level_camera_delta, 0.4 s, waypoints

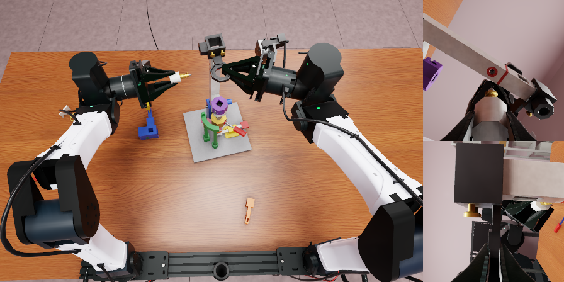R 37 439 344, -96 0 27, 1 100 5, 8. L -96 508 372, 97 1 24, -12 -84 52, 24. Camera 795, 1 93 38, 100 -1 0

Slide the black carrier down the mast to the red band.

R501523502495500499492 L500500500500500500476
